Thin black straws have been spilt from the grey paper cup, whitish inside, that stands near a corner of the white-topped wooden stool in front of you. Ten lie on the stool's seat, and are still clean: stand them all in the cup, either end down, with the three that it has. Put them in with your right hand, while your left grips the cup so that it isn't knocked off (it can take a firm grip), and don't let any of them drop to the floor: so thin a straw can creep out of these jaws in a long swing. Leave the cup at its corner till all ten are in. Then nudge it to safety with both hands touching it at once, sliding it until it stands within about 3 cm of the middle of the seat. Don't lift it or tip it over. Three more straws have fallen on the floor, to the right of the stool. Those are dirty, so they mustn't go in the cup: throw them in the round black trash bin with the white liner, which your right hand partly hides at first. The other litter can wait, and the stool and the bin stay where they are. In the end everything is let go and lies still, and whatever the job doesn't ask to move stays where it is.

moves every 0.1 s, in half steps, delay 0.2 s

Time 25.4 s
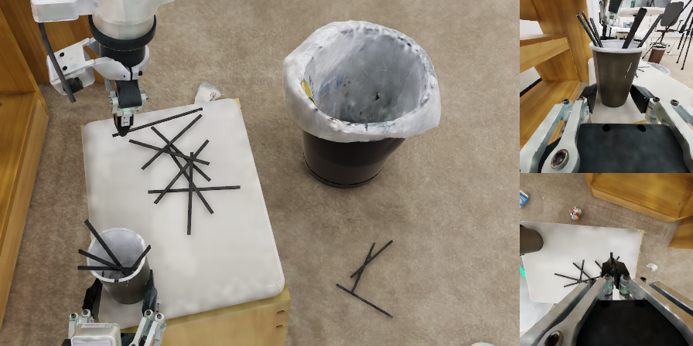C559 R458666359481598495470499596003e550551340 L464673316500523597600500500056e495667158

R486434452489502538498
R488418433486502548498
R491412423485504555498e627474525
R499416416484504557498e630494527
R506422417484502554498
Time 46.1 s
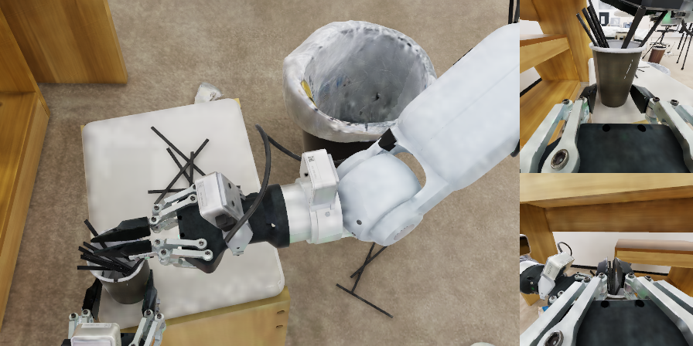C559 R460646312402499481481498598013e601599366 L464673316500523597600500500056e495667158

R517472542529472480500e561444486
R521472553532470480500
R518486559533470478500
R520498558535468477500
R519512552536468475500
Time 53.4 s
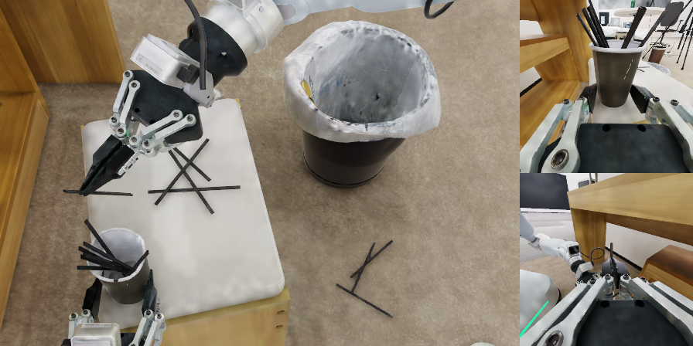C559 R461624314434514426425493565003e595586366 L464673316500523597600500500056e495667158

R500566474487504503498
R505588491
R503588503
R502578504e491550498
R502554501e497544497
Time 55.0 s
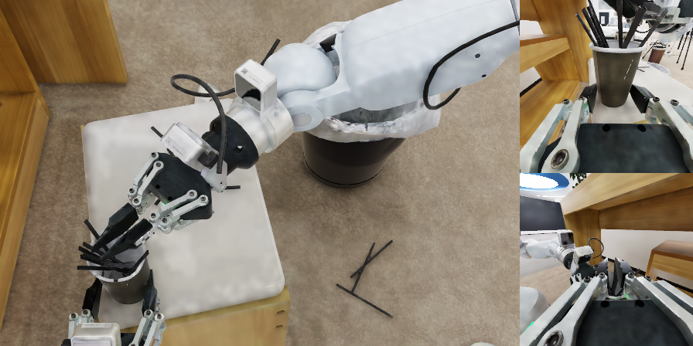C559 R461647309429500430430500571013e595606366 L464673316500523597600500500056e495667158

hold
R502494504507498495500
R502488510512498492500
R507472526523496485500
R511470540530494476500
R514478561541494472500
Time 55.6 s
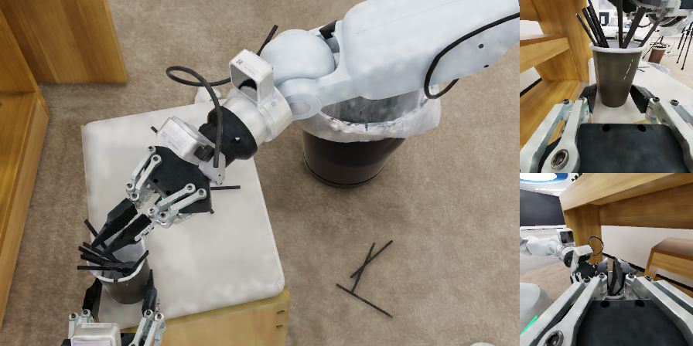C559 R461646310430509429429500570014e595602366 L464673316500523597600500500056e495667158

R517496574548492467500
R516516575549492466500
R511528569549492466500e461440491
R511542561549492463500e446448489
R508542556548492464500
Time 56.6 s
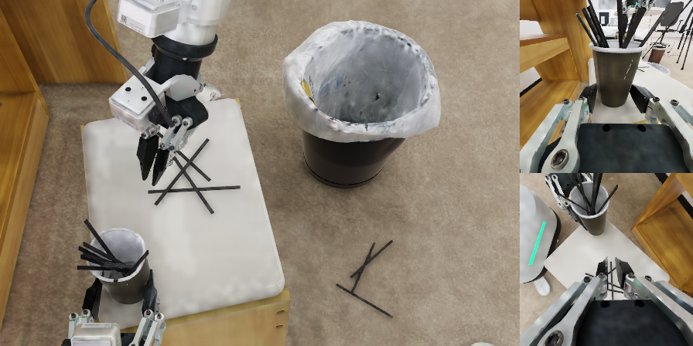C559 R469662339474590465417497555014e576569360 L464673316500523597600500500056e495667158

R501524506517496486500e459496484
R501512506509498492500
R498504496
hold
hold
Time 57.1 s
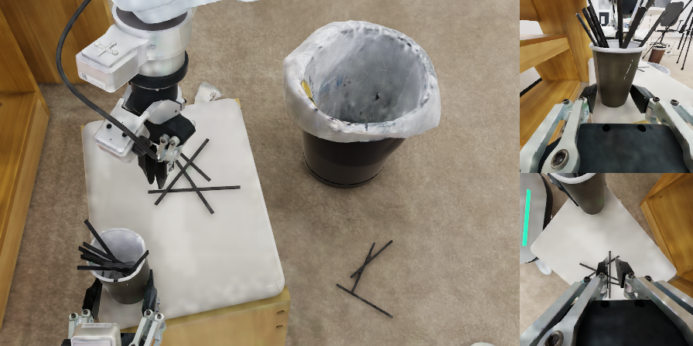C559 R470669342488597481415500552014e564566356 L464673316500523597600500500056e495667158

hold
R501524496
R499548489
R501550486
R502536488
R501520496
R501512498
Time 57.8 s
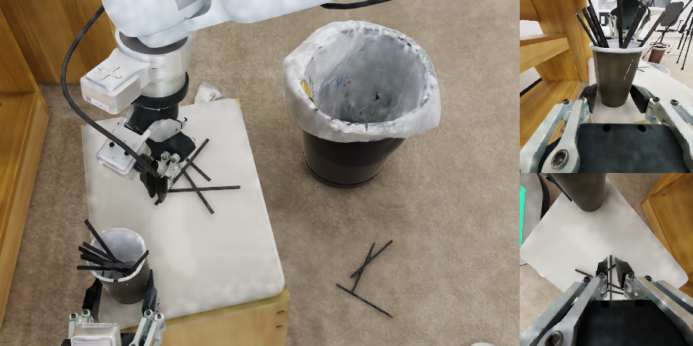C559 R469676341488597481415500552014e562569356 L464673316500523597600500500056e495667158

R500506500500498500486
R500504500500498500486
R502502501500500500494
hold
hold
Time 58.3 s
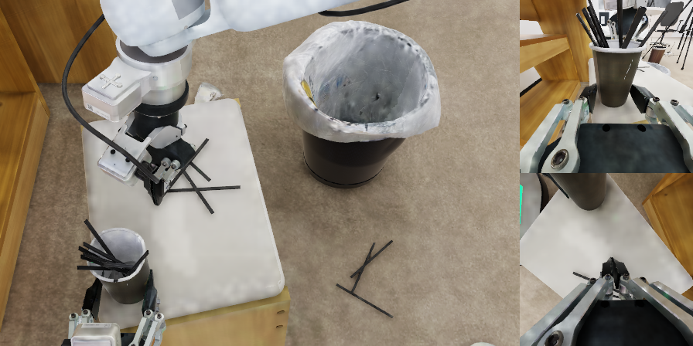C559 R469678340488597481414500552002e561570356 L464673316500523597600500500056e495667158

hold
R503490500
R501480498
R498454499
R497436500
R496444502
R496462502
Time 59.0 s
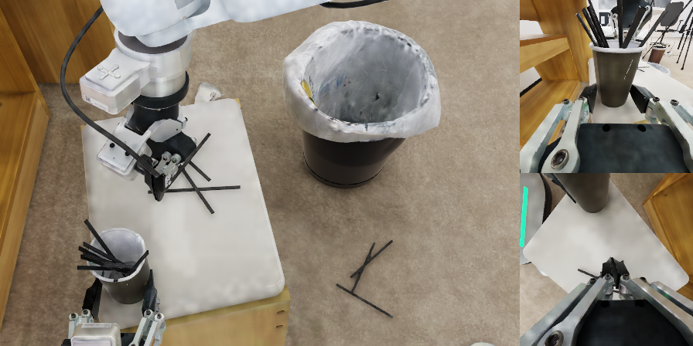C559 R470673340489598481414501552002e562568356 L464673316500523597600500500056e495667158

R497482500
R497492500
R498496499
R498496499
R498496499
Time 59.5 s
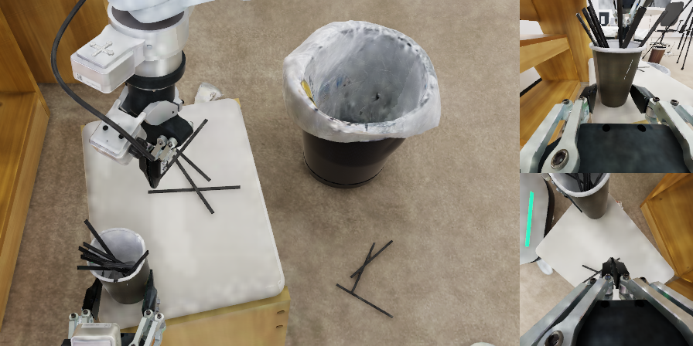C559 R470667340488598481414500552002e564565355 L464673316500523597600500500056e495667158

R498496499
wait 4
R495486496496502505498
R492472491492504509498
R481448479482510519498
R474432466476514526498
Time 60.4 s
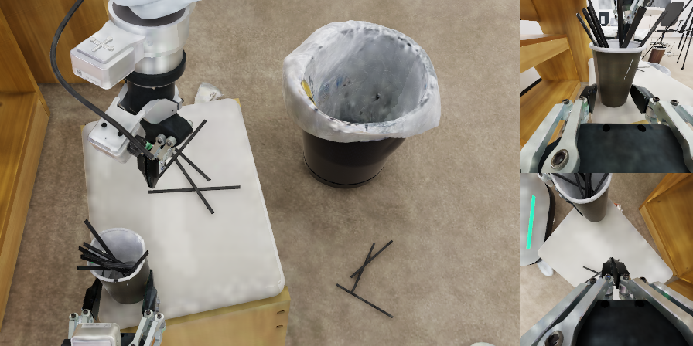C559 R469665340486597479415499553002e566565356 L464673316500523597600500500056e495667158

R472418459469518534498
R472412449462518539498
R478412451461520541498
R482416449461520541498
R490424450460518539498
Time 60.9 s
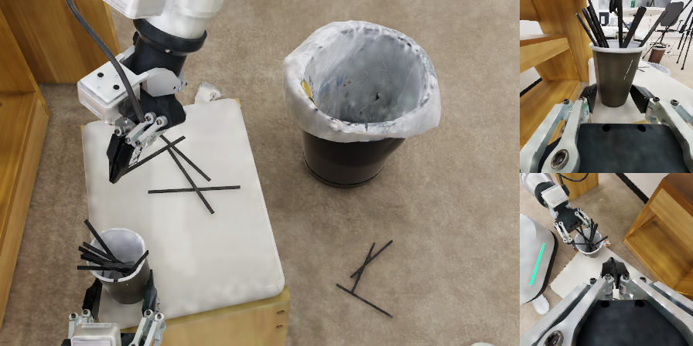C559 R461645330455580460426492566002e583570361 L464673316500523597600500500056e495667158

R493430452460518539498
R497440456461520538498
R503446453461518538498
R505460450461518538498e558582499
R507472451463518535498e544584497
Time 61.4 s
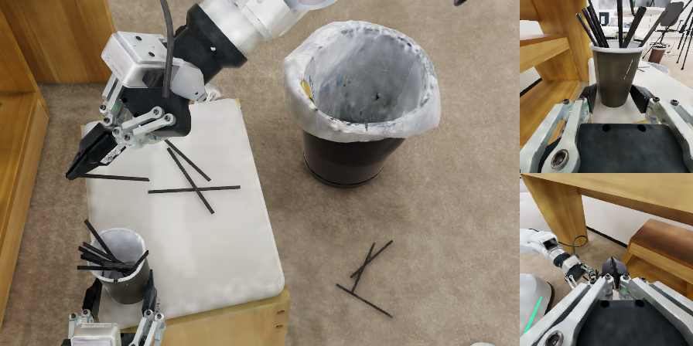C559 R457624318423540449443493582002e604585365 L464673316500523597600500500056e495667158

R506530455478508518498
R504578464492500504498
R501598483
R504598493
R502588504e494548498
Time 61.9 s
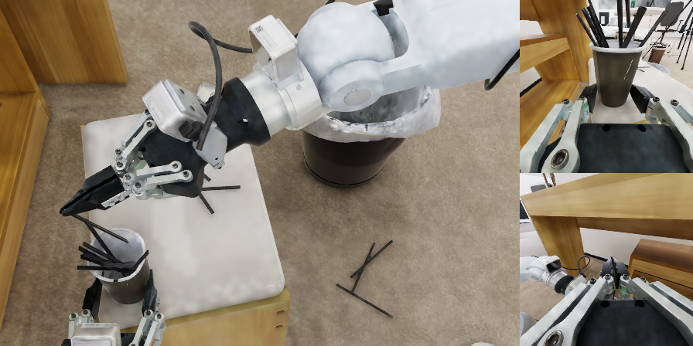C559 R458627309413514452451499587002e610601365 L464673316500523597600500500056e495667158

R502578504e495546496
R502552501
R500536500
R500518500
R500510500
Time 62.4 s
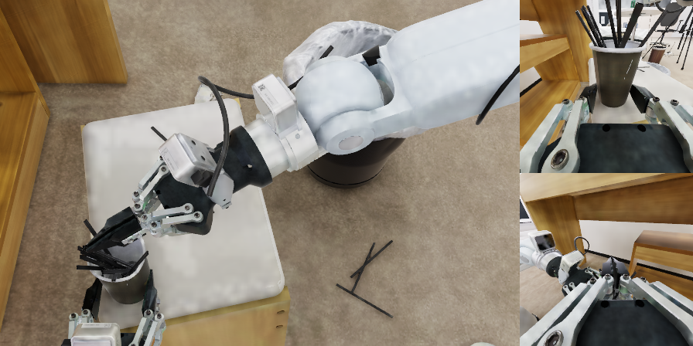C559 R458645309413514452451500587002e609609364 L464673316500523597600500500056e495667158

hold
hold
hold
hold
hold
hold
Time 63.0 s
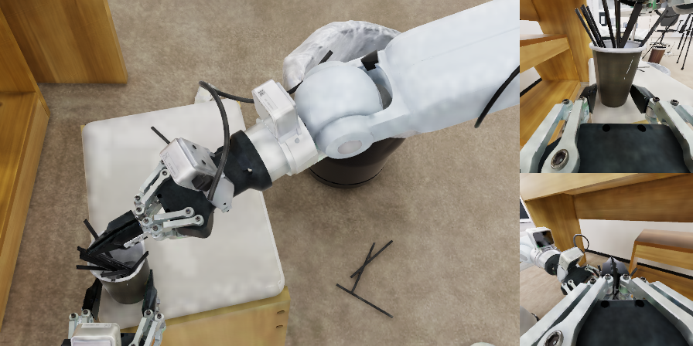C559 R458646309414514452451500587002e609610364 L464673316500523597600500500056e495667158

hold
R500500500500500500514
R500500500500500500512
R500500500500500500509
hold
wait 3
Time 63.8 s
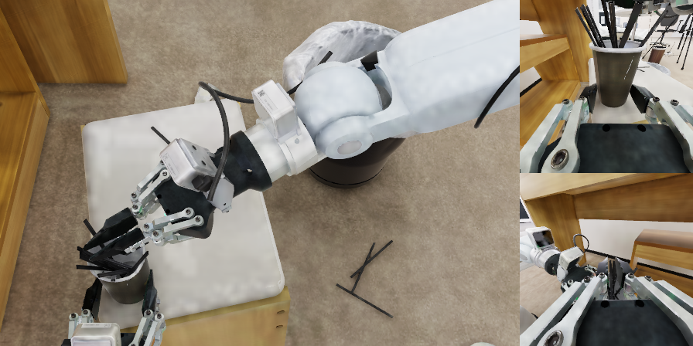C559 R458646309414514452451500587013e608609364 L464673316500523597600500500056e495667158

R503498505506496499500
R506498508510492498500
R513494521521486497500
R520492529531478494500
R523488545538474492500
R524488549543470492500
R524490549545468490500
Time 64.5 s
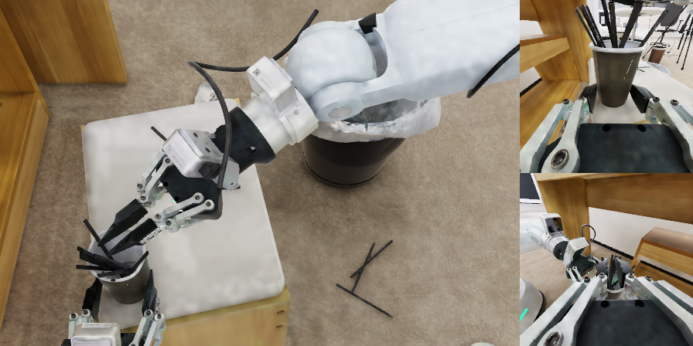C559 R463647311423527442438488578013e608604365 L464673316500523597600500500056e495667158

R523492548545468490500
R523496548543468492500e469464503
R525498544543468492500e467468502
R522500542543468492500
R522502539545468493500
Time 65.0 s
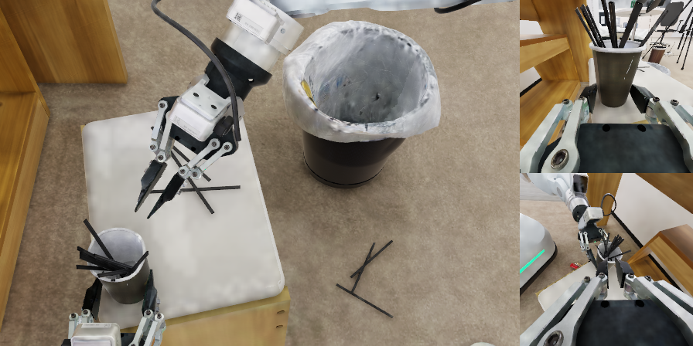C559 R472648322446558439416470545013e601592366 L464673316500523597600500500056e495667158

R523510538543466492500
R526514534542466490500
R522520533545466490500
R521524531545466490500
R518530522542466490500
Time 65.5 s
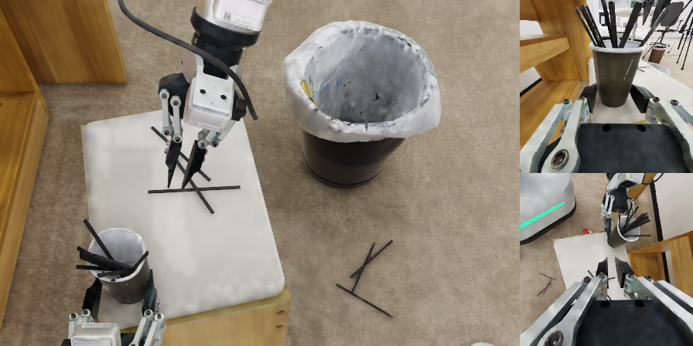C559 R479652332470584454405468504013e591582365 L464673316500523597600500500056e495667158

R517536520543466489500
R515540513543464489500e448450481
R511542509541464488500e447446477
R509540508539468488500
R506536502533472491500
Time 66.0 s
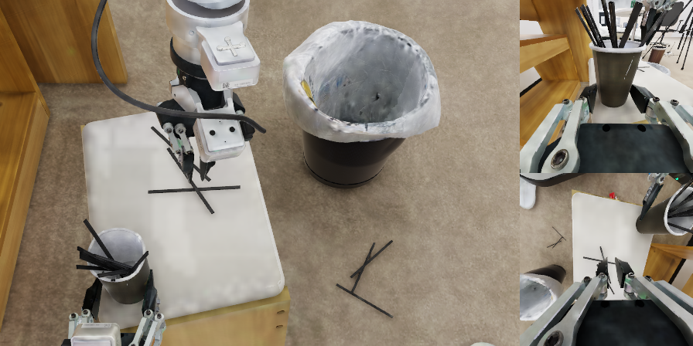C559 R483662340488598485408484464013e580572362 L464673316500523597600500500056e495667158

R503524497522480495500
R502516494514488496500e471466479
R500506497507494498500e483468483
hold
hold
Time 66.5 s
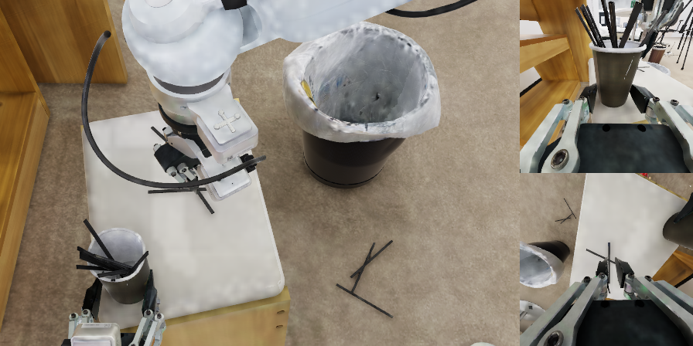C559 R484669341495600506416499446013e570566358 L464673316500523597600500500056e495667158

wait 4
R503526500
R506552502
R509552502
R506536499
R500520500
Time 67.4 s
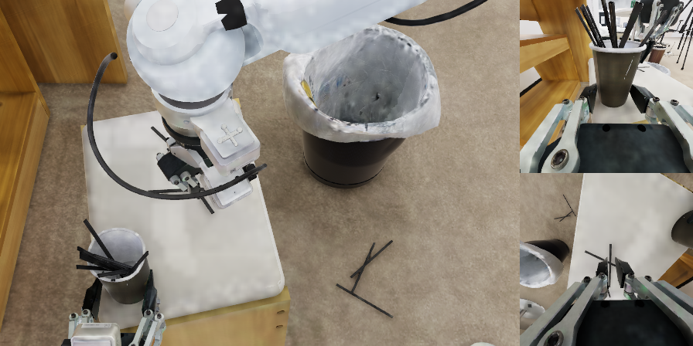C559 R485674341495600507416499445013e569566357 L464673316500523597600500500056e495667158

R502516501
R499508502e494494495
R499504502e494492495
R500504503500500500486
R502504501500500500486
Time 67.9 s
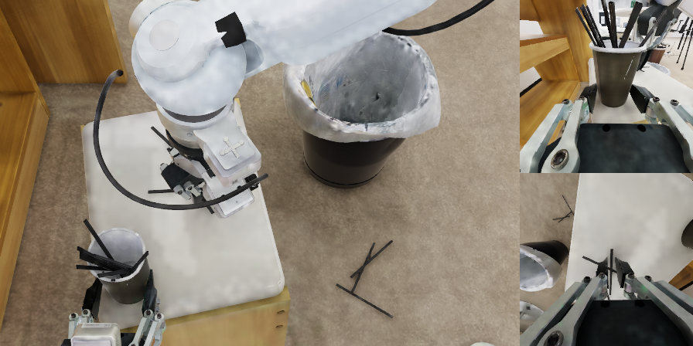C559 R485678341495600506416499445013e568568358 L464673316500523597600500500056e495667158

R503504503501502498494
hold
hold
hold
R502490501
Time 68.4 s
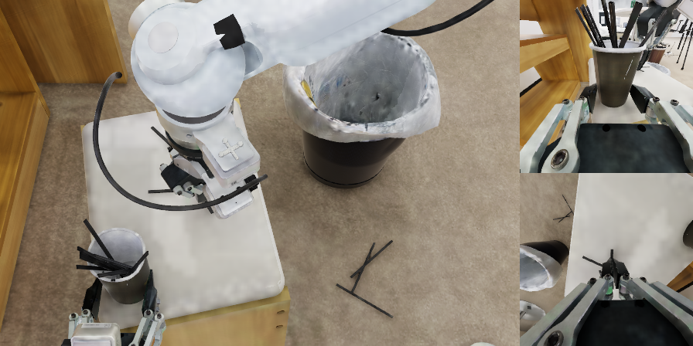C559 R485678341495600507416500446002e568567357 L464673316500523597600500500056e495667158

R502478501
R499452502
R494432501
R490442502
R493460502
R497480503e503476490
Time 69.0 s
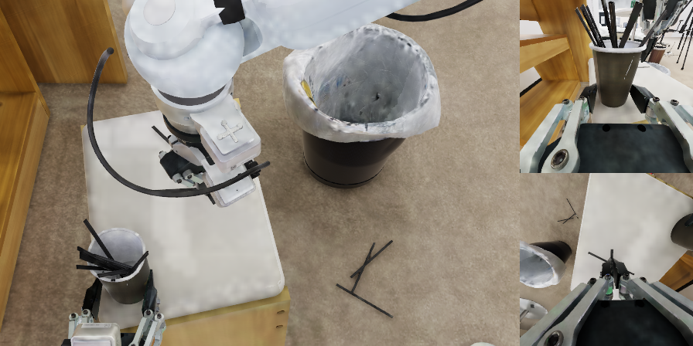C559 R485670341496600506416501446002e569563356 L464673316500523597600500500056e495667158

R496488502e502480491
R497494503
R497494500
R497494500
R497494500
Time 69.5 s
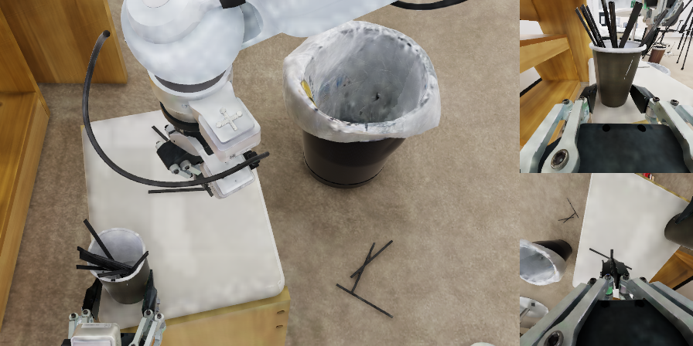C559 R485667341496600507416500446002e570560355 L464673316500523597600500500056e495667158

R497496500
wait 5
R495490493494504501498
R492482488489508501498
R482464478482518503498
R477452468473528504498e507488495
R465440461465534505498e508488496
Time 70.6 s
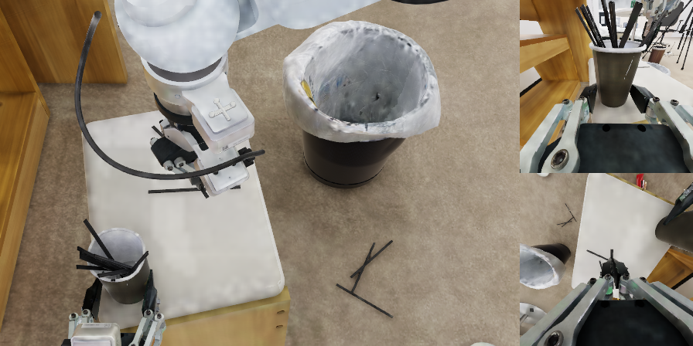C559 R484664338496600500414496450002e570560355 L464673316500523597600500500056e495667158

R461436460461540507498
R459436461461542507498
R462438461459542505498
R464442465458540504498
R466444469456540506498
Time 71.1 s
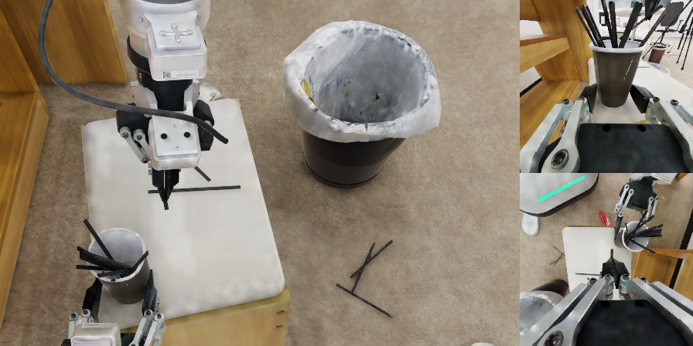C559 R475648325486594469403481485002e573560356 L464673316500523597600500500056e495667158

R468446473456542506498
R469450474458540504498e538522516
R474454476458540504498e541528516
R478458477458540504498
R483464480458540504498
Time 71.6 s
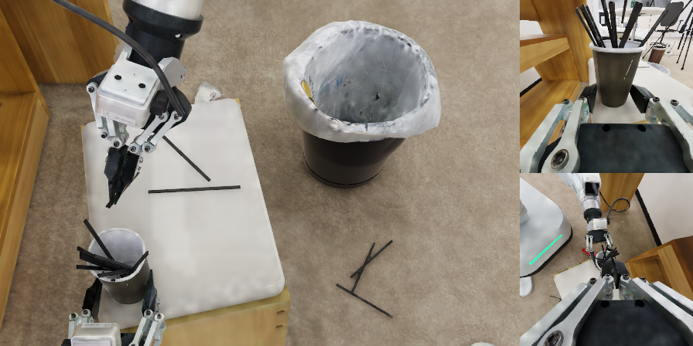C559 R465633316465575443407480530002e581566360 L464673316500523597600500500056e495667158

R485468480458538504498
R492478478458538504498
R494484476459536502498
R503534474476520501498e533562514
R508580475493504499498e508562512
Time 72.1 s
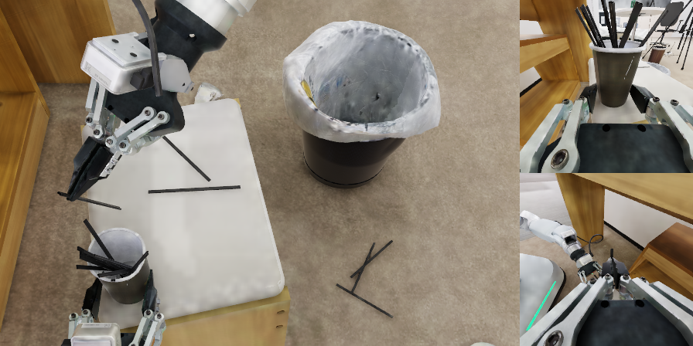C559 R459623312439548437426495567002e593576364 L464673316500523597600500500056e495667158

R510598482
R507594495
R508586499
R506576502
R503554503e497536503
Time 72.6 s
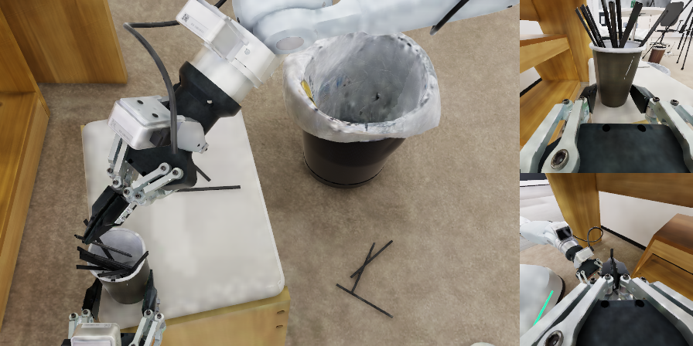C559 R460640308436544437429499571002e596588366 L464673316500523597600500500056e495667158

R504540501e500532503
R503518500
R500506503
hold
hold
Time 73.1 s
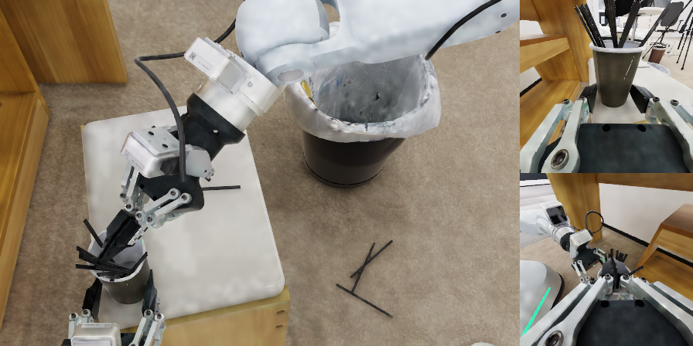C559 R461650308436544437429500571003e595594366 L464673316500523597600500500056e495667158

hold
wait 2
R502502501500500500514
R502502501500500500512
R500502500500500500509
hold
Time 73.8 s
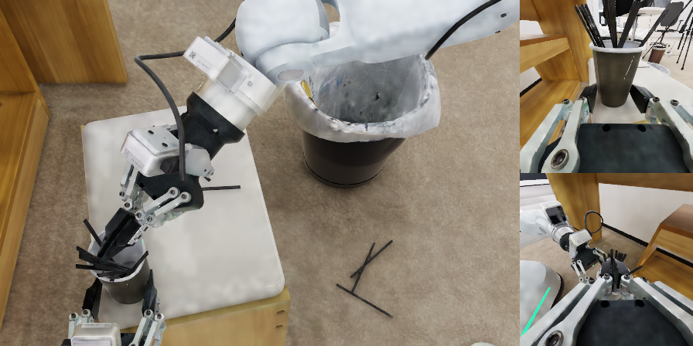C559 R461650309436544437429500571008e595594366 L464673316500523597600500500056e495667158

hold
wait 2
R502494507502504494500
R506488515505508491500
R514480530510514482500
R520480545512518473500
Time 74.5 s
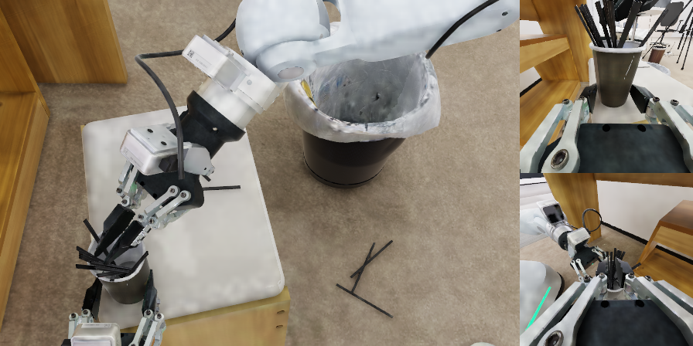C559 R461650310436547439431501573013e596592366 L464673316500523597600500500056e495667158

R526480560517522467500
R529488571521528463500
R530494574521528463500
R529504571519528461500
R525520570519528461500e447356454
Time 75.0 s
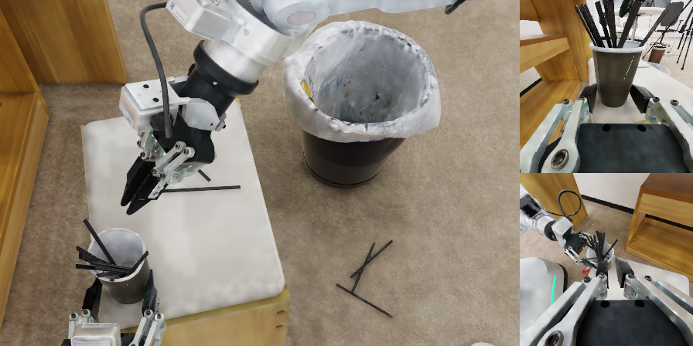C559 R467649325443572460450508586013e598579364 L464673316500523597600500500056e495667158

R525532573522528458500
R523552573526528456500
R517562564526528456500
R514566543522524461500e350404386
R507560532521522465500e353438386
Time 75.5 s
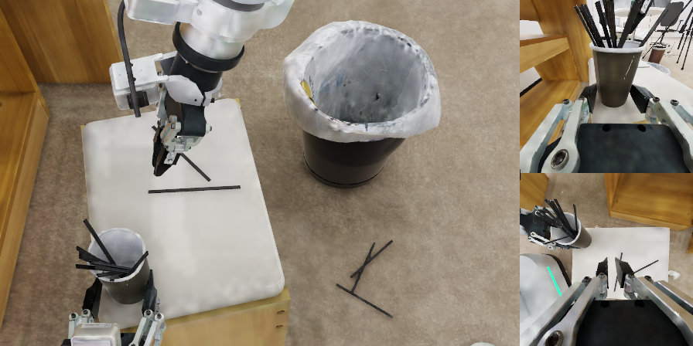C559 R473657340466593484478509597013e581550351 L464673316500523597600500500056e495667158

R505544522516516474500
R501528514511508483500
R501512508506504492500
R502502504
R502498504
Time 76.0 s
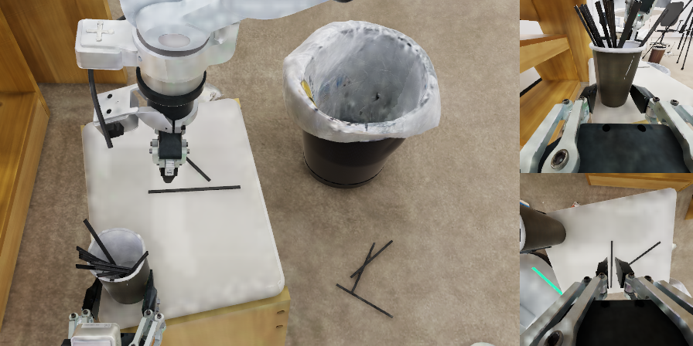C559 R474669345486599499493500600013e554538331 L464673316500523597600500500056e495667158

hold
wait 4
R484524497
R467546496
R475550495
R490536497
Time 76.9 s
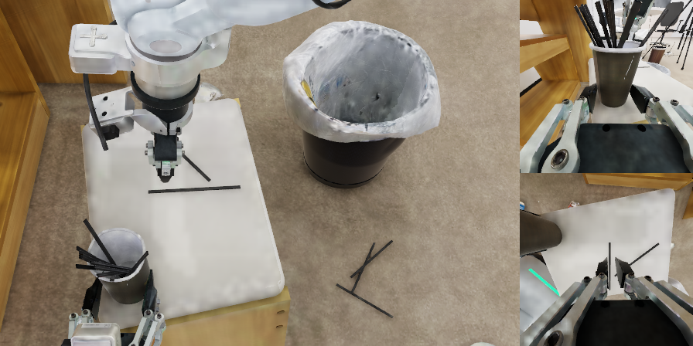C559 R472671346487599500494499600013e551539330 L464673316500523597600500500056e495667158

R496522499e498520519
R498516499e500518518
R498512496
R498510499
R500510500
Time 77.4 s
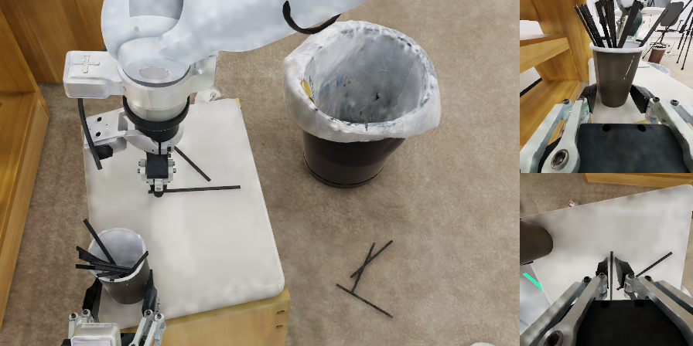C559 R469678345487599500494499600013e547545332 L464673316500523597600500500056e495667158

R501508498
R503508497498500499486
R504508498498500499486
R505508497498500499494
R503506497
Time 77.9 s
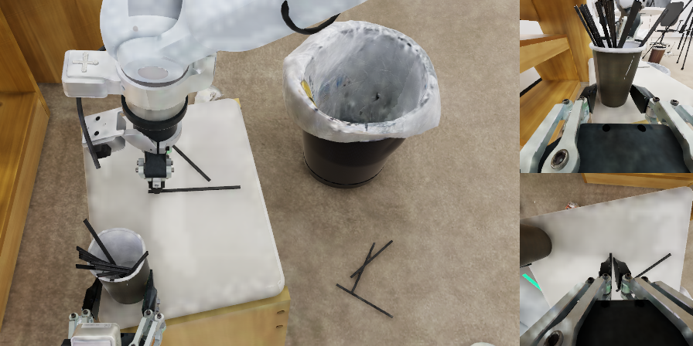C559 R469678346487599500494499600004e547545333 L464673316500523597600500500056e495667158

R503506497
R503506497
R503492497
R503478497
R501452498
R499432504
R498442506
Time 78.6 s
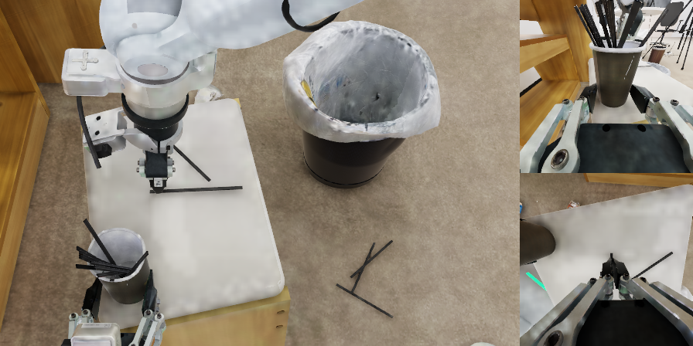C559 R469676344488599499494501600002e547544332 L464673316500523597600500500056e495667158

R499462507
R500484503
R500492503
hold
hold
